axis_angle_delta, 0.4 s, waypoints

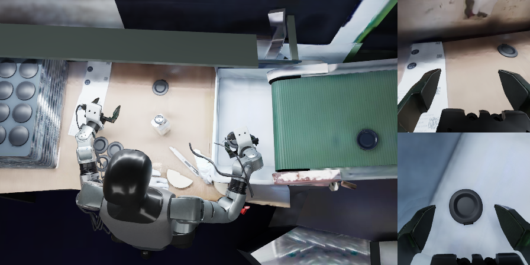R 293 -277 51, 58 31 -75, 45 -89 -3, 82. L 355 219 73, 92 -23 -33, -23 -97 4, 82. Camera -65 -182 1399, 26 4 -96, 14 -99 0

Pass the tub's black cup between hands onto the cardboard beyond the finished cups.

right position: 0.0 -0.3 -3.9; rotation: -0.69 0.66 0.31 1.4
